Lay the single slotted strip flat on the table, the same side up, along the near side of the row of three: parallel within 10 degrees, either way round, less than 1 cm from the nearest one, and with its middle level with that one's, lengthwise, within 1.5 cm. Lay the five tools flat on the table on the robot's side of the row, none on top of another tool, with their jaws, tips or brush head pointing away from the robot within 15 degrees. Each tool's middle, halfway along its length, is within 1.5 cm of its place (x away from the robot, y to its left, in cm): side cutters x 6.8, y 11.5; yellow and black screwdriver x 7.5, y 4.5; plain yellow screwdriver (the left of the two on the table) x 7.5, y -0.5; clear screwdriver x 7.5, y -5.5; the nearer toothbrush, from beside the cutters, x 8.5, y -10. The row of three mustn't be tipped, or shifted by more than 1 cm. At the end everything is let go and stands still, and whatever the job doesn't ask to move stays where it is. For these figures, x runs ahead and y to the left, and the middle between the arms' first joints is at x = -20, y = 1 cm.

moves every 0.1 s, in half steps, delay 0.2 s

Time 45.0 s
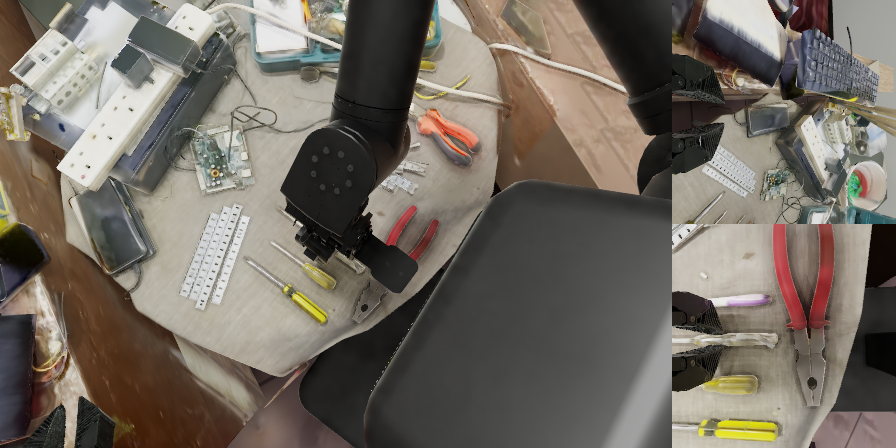C578 R496694280500600500440500420012e524568335 L426637228469564570591500541022e487572112

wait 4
R500500500500500500514
R500500500500500500511
R500500500500500500509
hold
hold
hold
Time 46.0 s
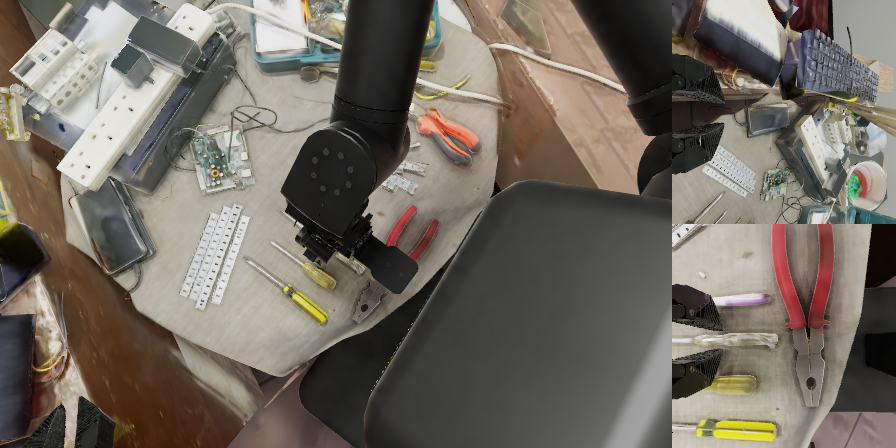C578 R496694280500600500440500420021e524568335 L426637228469564570591500541022e487572112

hold
R500476500
R500450500
R517432522
R533426545498500499500
R555454570498502496500e607464551
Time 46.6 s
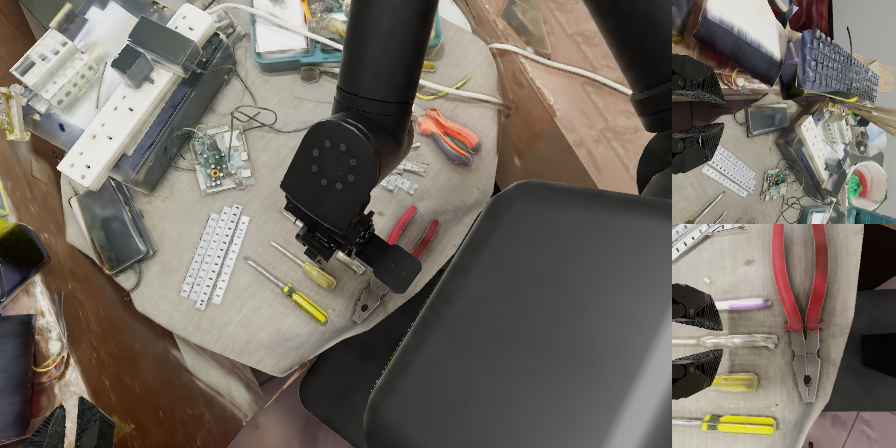C578 R498688280501600500440500420022e528565337 L426637228469564570591500541022e487572112

R561482586497504498500e619484552
R577498587496508495500
R575496588498506496500
R573494587496506495500
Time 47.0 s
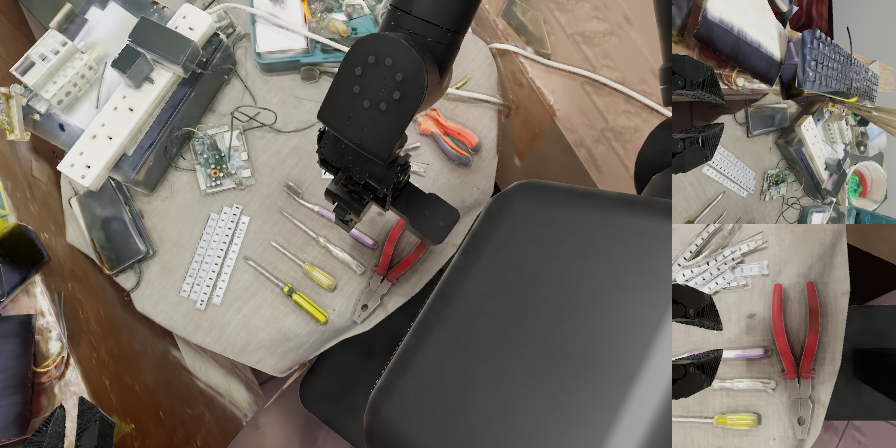C578 R510681294503600497440500420022e547558345 L426637228469564570591500541022e487572112

R570494587496506495500e634510516
R566496589497506498500e641528509
R567498585497508498500
R566496587497508498500
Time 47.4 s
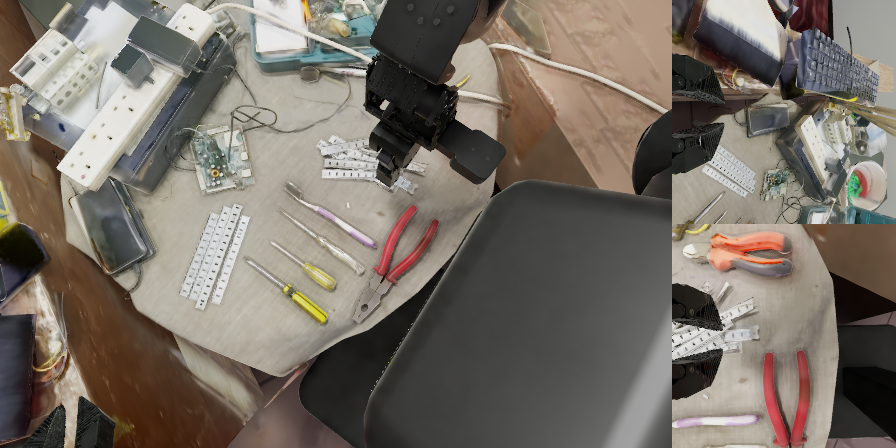C578 R526681311508600495440501420022e571557349 L426637228469564570591500541022e487572112

R564496586497506498500e632568479
R548496570e615586476
R528500549497508505500
R510496525
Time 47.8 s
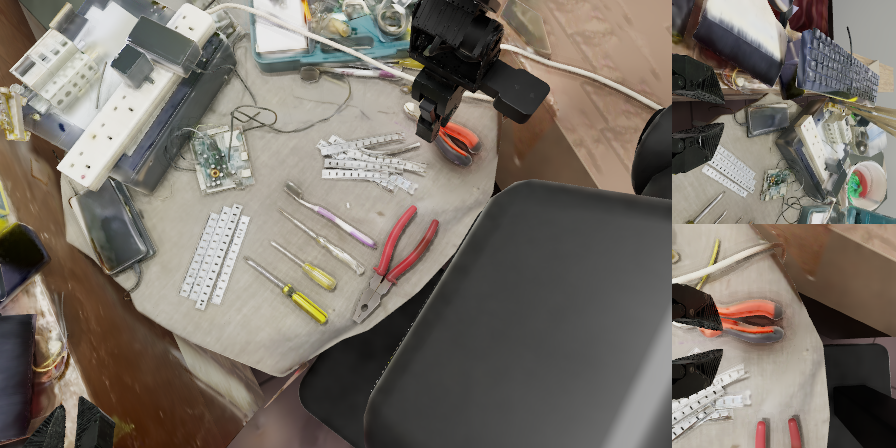C578 R542681328512599493439502421022e594565348 L426637228469564570591500541022e487572112

R495496508
R494496501
hold
hold
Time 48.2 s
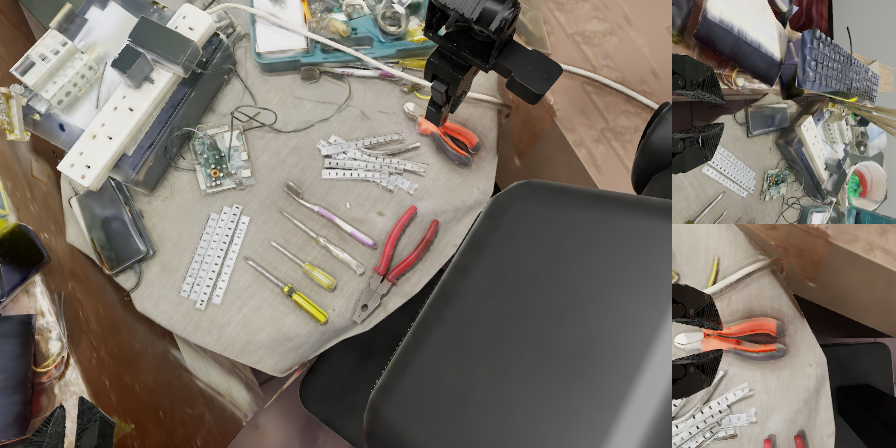C578 R544681333510599491436500423022e604573345 L426637228469564570591500541022e487572112

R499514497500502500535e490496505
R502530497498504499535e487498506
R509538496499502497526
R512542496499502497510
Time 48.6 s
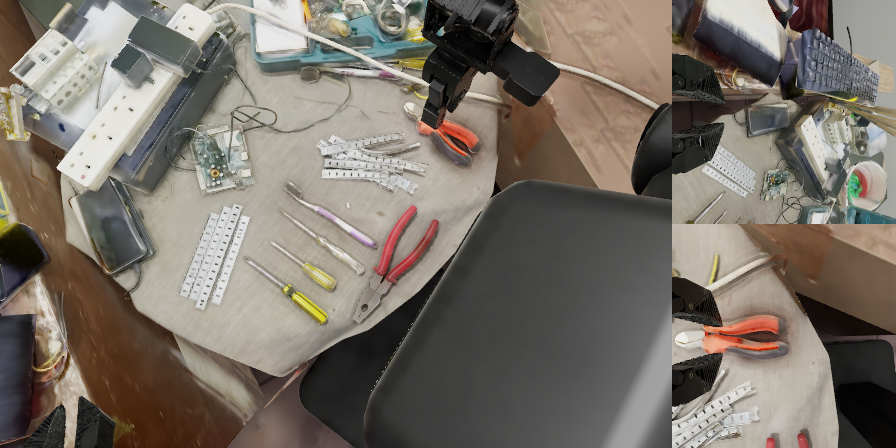C578 R544682333509599491435499424038e603573345 L426637228469564570591500541022e487572112

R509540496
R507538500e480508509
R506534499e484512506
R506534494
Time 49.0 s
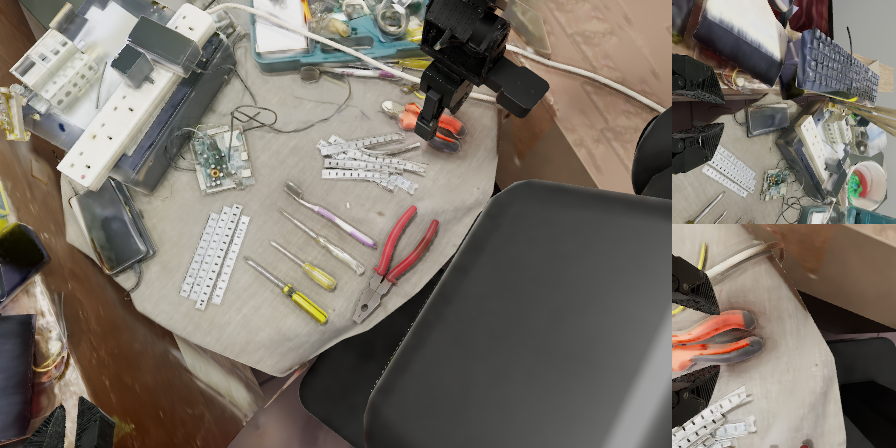C578 R544690333510599491434499424056e599572347 L426637228469564570591500541022e487572112

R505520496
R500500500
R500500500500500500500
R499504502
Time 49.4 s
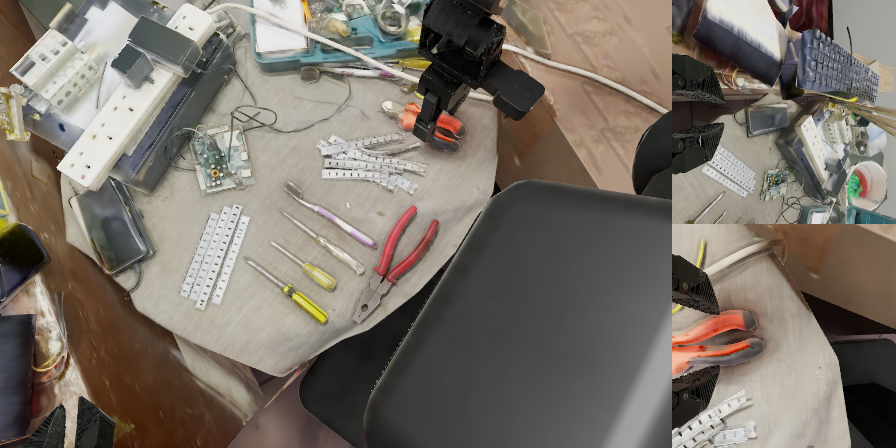C578 R544692333510599491434499425057e598573347 L426637228469564570591500541022e487572112

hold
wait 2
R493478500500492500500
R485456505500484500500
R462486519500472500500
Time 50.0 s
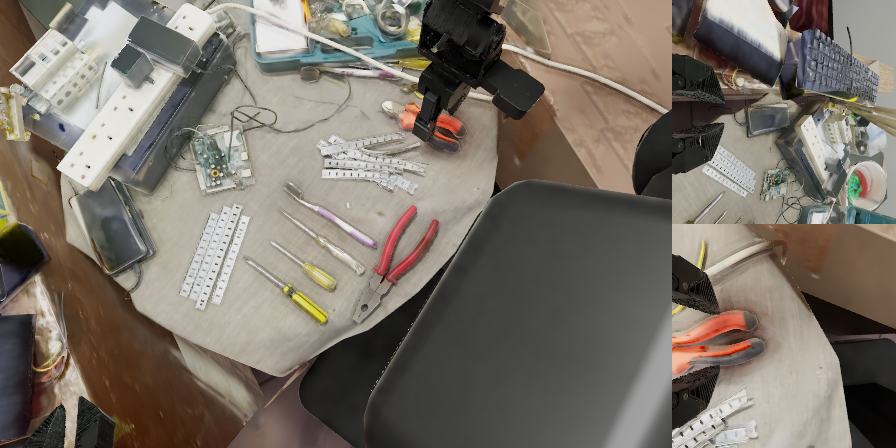C578 R544691333510599491435500424057e596572348 L426637228469564570591500541022e487572112

R450528527502462501500
R477544518503474495500e413494518
R500544500500492496500
R507528497
